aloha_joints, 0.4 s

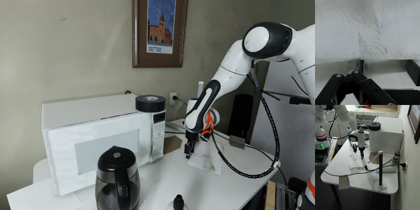R joints -24 33 1 -127 -4 160 -26, 501 -205 6, -1 0 -100, -11 99 0, 69. Camera 191 545 551, 58 -76 -30, -79 -61 4
[-0.410, 0.570, 0.014, -2.213, -0.069, 2.794, -0.458, 0.79]

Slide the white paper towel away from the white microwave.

[-0.484, 0.523, 0.047, -2.357, -0.123, 2.897, -0.619, 0.79]
